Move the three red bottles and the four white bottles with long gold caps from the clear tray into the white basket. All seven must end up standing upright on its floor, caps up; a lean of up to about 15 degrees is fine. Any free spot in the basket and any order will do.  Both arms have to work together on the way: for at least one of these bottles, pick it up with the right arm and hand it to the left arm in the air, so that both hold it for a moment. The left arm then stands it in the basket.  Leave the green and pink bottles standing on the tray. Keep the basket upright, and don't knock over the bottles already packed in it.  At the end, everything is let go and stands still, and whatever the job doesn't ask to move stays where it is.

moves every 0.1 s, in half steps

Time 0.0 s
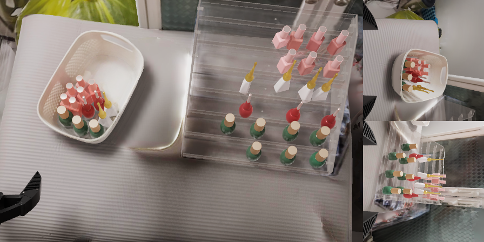C570 R563720279489527596599500511094e579671143 L428725312528558576594497467095e423711190

R491496510502502500460 L510494505502506500460
R481492523504502500460 L519490511504512500460
R466484540506504502460e522546529 L539478522510522497460
R457480552508506502460e524562539 L554470531514530495460
R447476557510502501461 L576466540512536497474e450494547
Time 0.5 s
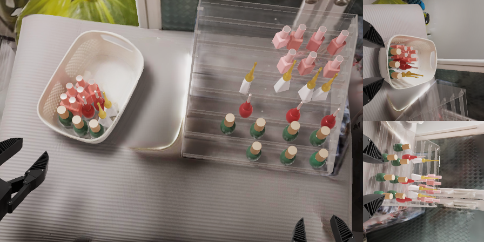C570 R556718287493523597600499508043e581681148 L437719317543552574587498451044e418711195

R449476559510504503472 L592464545510540499484e443494569
R455476560508504504484 L613466546506540500493
R457478562506502502494e503572564 L624472546502538500500
R465476566e512570573 L630472545500538502500
R465474568504500500500 L630474545498536504500
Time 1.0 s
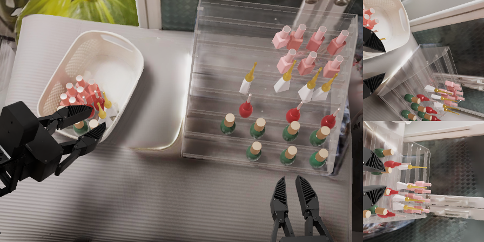C570 R546713303495519598600500505021e579698163 L467712328565551556566500424033e409709221

R470470570 L630474545498536504500
R472470570 L630472545500536504500
R474472569e501552592 L628472545500534504500
R473472567e509544598 L628474545498536502500
R471472568 L620474542498534502500
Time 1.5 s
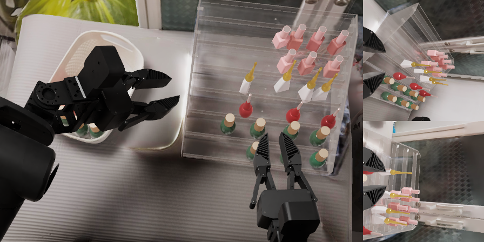C570 R539708320496518598600500504021e576712184 L499706339578553533539500408033e414702252

R472474570 L608478539500528504500
R479480555 L580482528500520502500
R484482541e513510561 L553488519500514502500
R491492520e522504537 L525496511500506502500
R498494508 L510498503
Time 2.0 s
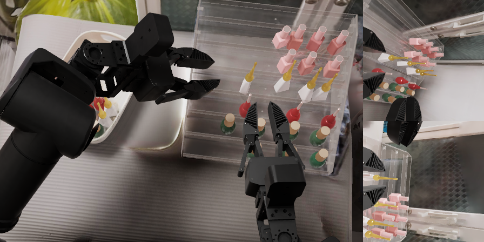C570 R535704330495518598600500505021e574716199 L514703344581554522526500403033e422696267

hold
hold
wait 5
R503504516e492502508
R505512554502502500500e470510534
R507520594e445514561
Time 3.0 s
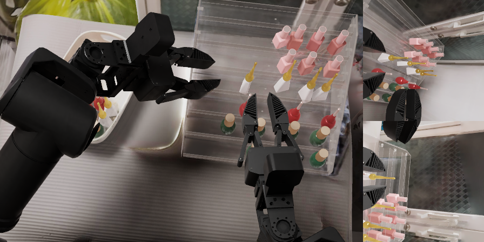C570 R535705338496517598600500504021e571717203 L514703344581555522526500403033e423696267

R500524610e432510578
R493520600e436504575
R489512569498500502500e455500552
R494504530e481498525
R500500508
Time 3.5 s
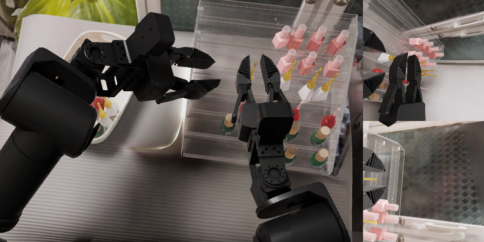C570 R533708355496517598600500504021e560718216 L514703344581555522526500403033e423696267

hold
hold
hold
R500502500500500500479
R500500500500500500479
R500500500500500500486
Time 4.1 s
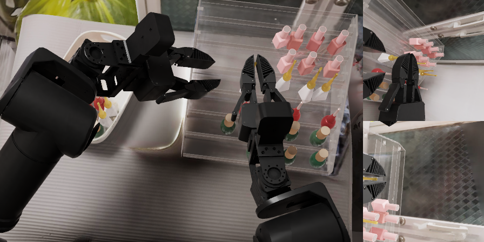C570 R533709355496518598600500504006e560718217 L514703344581555522526500403033e423696267

R500500500500500500495
R500500500500500500495
R500500500500500500495
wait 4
R498488498e502500504
R490458495500496502495e501498512
R479424487500494502495e499498524
R473404479502494502495e500496530
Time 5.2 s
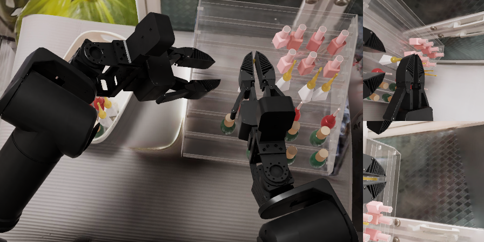C570 R531701353493520598600501507006e560718219 L514703344581555522526500403033e423696267

R473408473504492502495e499496528
R481436479504494500495e499498518
R493470490e498498506
R496492498
hold
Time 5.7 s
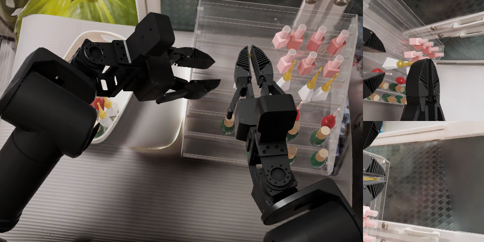C570 R528691350491518598600501510006e560718223 L514703344581555522526500403033e423696267

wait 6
L514502503
L530504506
L544506508
L549508510
L549508510
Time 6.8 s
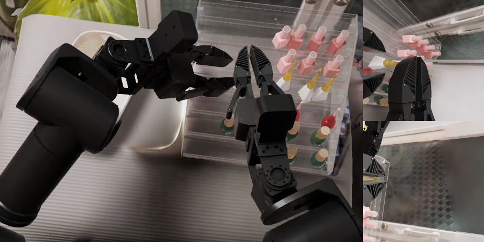C570 R528690350490518598600501510006e560718223 L523704346581555522526500403033e429696269

L545506510
L534504508
L526504507
L512502503500500500468
L504500502500500500468e490490507
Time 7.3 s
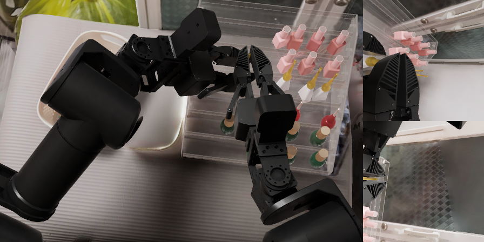C570 R528690350490518598600501510006e560718223 L530705348581555522526500403018e435695271

L500500502500500500478e486490507
L498502500500502500488
L498502500500500500488
L498502500500500500488
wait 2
R500500500500500500518
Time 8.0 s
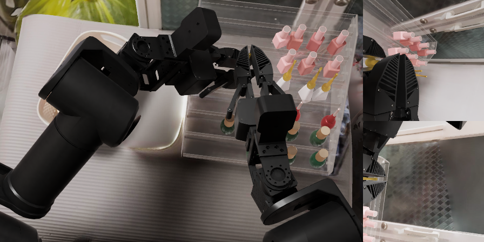C570 R528690350491518598600501510006e560718223 L530705348581554521525500403013e433694272

R500500500500500500518
R500500500500500500515
R500500500500500500506
hold
hold
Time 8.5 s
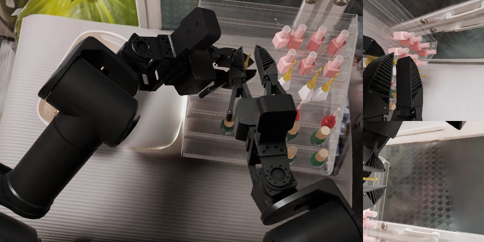C570 R528690350490518598600501510021e560718222 L530705348581554521525500403013e433694272

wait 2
R501498484
R502496470
R507496442 L484500503
R510496419e549504445 L470500508
R505518402498496500500e578498418 L441502515
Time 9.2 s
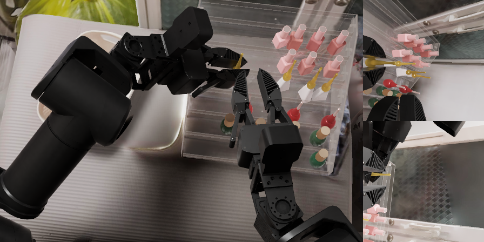C570 R529690336490518598599501510021e566718212 L526706348581555521525500403013e430693271

R501538396500490498500 L421502522
R493568400496484498540 L396506533500496500490
R487586407494480496540 L386508538
R487594411494480496540e593442397 L382512546500494500490
R485598411494478498540e586434412 L385514552
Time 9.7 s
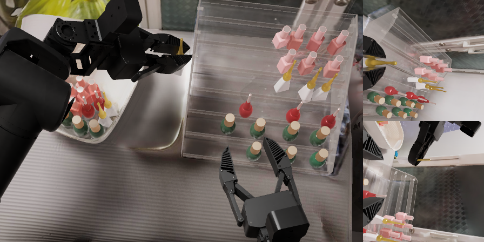C570 R526706312474518595597501526065e587709186 L500708357581554522526500404013e417690269

R488592421492480496534 L389516554
R492582430492484496523 L387514558
R493556450496488498511 L399510555500496500490
R496544466496492498500 L408510551500494502490
R499522484 L436506535
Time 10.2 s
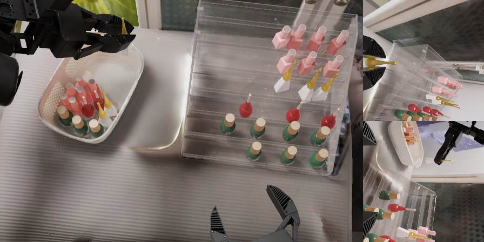C570 R524720299464522591593501537094e597699175 L475712369580555523528500404013e412685270

R502510494 L455502524
L481500513
L494498506
hold
hold
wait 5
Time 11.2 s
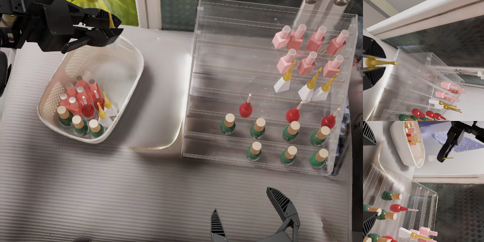C570 R524721299464523590593501537094e598698175 L471712371580555524529500404013e412683271

L502514500
L500528500
L500556498
L498576498
L500588498
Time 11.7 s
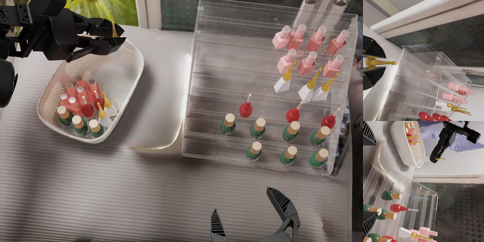C570 R524721299464523590593501537094e598698175 L471723372580555524528501404013e414686271

L498590498
L500582498
L498576498
L498552498
L498534500
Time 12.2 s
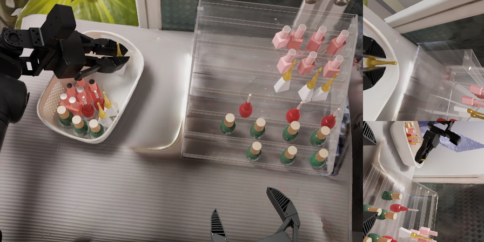C570 R524721299464523590593501537094e598698175 L471741371580555524528500404013e420688272

L498520504
L500518502
L498510500
hold
L500500502502500500514
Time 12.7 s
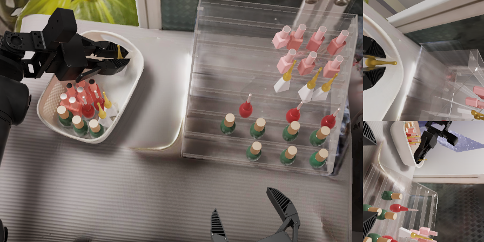C570 R524721299464523590593501537094e598698175 L471743371580555524529500404014e422688273

L500500502502500500514
L500502500500500500511
L500500500500500500505
hold
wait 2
L500484500
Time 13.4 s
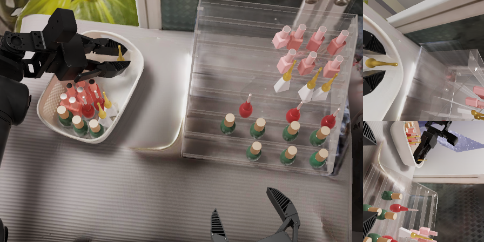C570 R524721299464523590593501537094e598698175 L471743372580555524528500404026e422688273

L500468500
L496434500
L496410500
L498384502
L500372500
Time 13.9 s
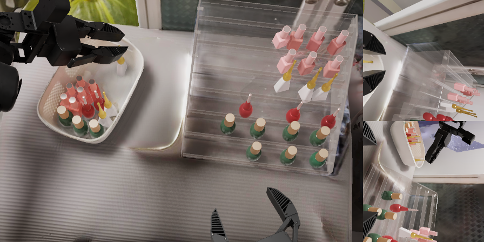C570 R524721299464523590593501537094e598698175 L471723371580555523528499404026e415686271

L510366499
L522370497
L567410485502498500500
L603446477502496500500e532520504
L626470465502498498500e550532505
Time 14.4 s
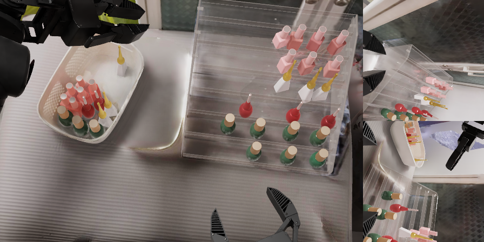C570 R524721299464523590593501537094e598698175 L487701368579555526531500405026e416684273

L626476465502496496500
L623478468500496498500
L624478466
L626478465500498500500
L625476468502496500500
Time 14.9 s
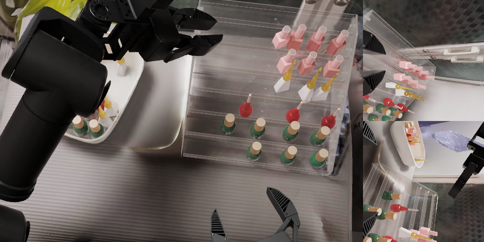C570 R524721299464523590593501537094e598698175 L518696360578555530536500407026e432689276

L626490465500498500500
L625506468500498500500
L607532471
L589552473
L557552483e520508493
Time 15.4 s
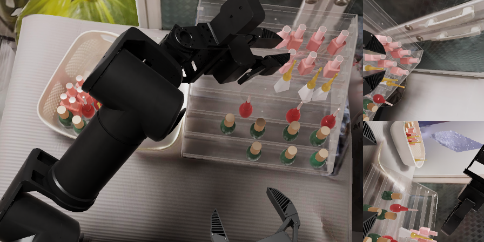C570 R524721299464523590593501537094e598698175 L545701353578554531537500407026e449692275

L539536486e502500500
L512516499
L502506500
hold
hold
L506508504500500500492
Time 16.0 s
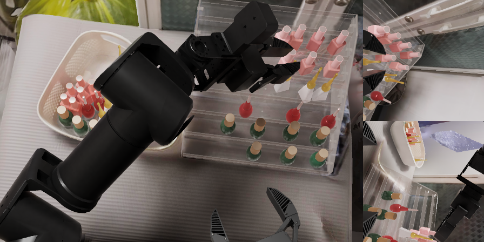C570 R524721299464523590593501537094e598698175 L549704352578555531537500407025e450691275

L514516507500500500492
L520524507500500500494
L520524509
L516522507e493486512
L512520505e487482515
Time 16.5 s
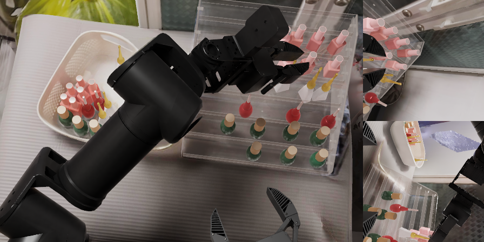C570 R524721299464523590593501537094e598698175 L554709354578554531536500407019e452691276

L500512508500498502482
L498506502500500500482
L500502500500500500489
Le492492506
Le492492506
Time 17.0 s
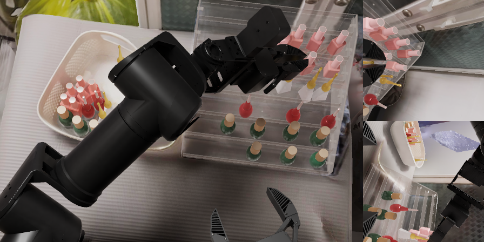C570 R524721299464523590593501537094e598698175 L554710354578554531537500407006e450689277

L494502504
L496502502
L496502502
L496502502
L496502502
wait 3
L500486500
L500472500
L502436502
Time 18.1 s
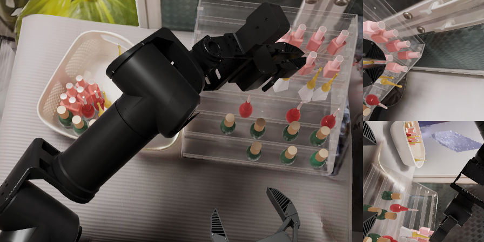C570 R524721299464523590593501537094e598698175 L553707355577556531537500407006e449687279

L504408502e498454530
L484390503e484448531
L456394508504498500496
L417438512502494498496
L392476512502494498496
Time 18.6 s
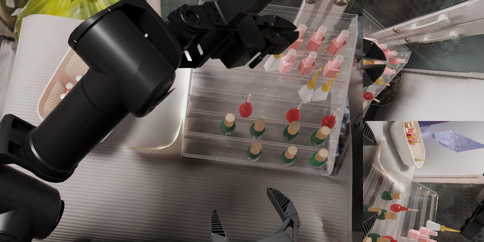C570 R524721299464523590593501537094e598698175 L542687356577554533539501408006e442679283

L375508514500490500496
L380506510500492498496e405510475
L382508510500494498496e404504471
L377512516502492500496
L380516512500492500496
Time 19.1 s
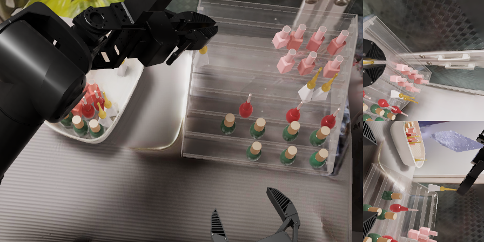C570 R524721299464523590593501537094e598698175 L510690359575555538545501411006e418681276

L383520514500492498496
L383522516500492498496
L383528516500492500496
L395526517500494500496
L405526517500494500496
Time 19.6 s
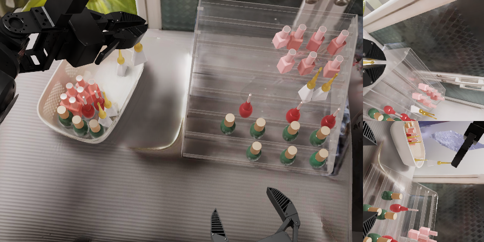C570 R524721299464523590593501537094e598698175 L481696363573554543550501414006e402681266

L432520511e481508475
L454514508500496500496e491510484
L482504503
L494500500
hold
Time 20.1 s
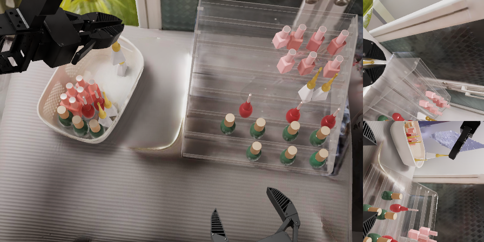C570 R524721299464523590593501537094e598698175 L473699364571554544552501415006e399682262

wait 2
L500512500
L502526500
L500556500
L500574500
L502590496
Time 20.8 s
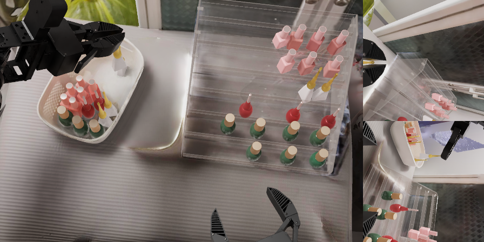C570 R524721299464523590593501537094e598698175 L472709365572554545552502415006e400685260

L504590496
L504586496
L506578496
L504556498
L504538498
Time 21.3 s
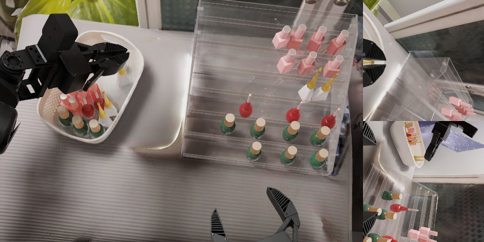C570 R524721299464523590593501537094e598698175 L473726365571554545552501415006e402691257

L504524500
L504522498
L504514498
L504508498e510510497
L506502498500500500514e508508500
